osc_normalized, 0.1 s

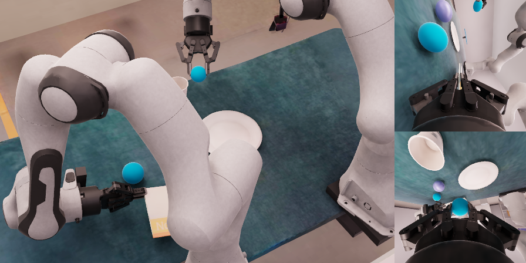R 511 -12 188, -69 39 -60, -52 -86 4, 37. L 270 311 74, -20 -96 -18, -20 -14 97, 7. Camera -459 564 1118, 59 -35 -73, -51 -86 0

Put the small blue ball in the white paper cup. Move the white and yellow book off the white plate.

[-0.009, 0.008, 0.010, -0.001, -0.004, 0.005, 0.99, -0.001, -0.001, -0.030, 0.065, 0.014, 0.010, 0.49]
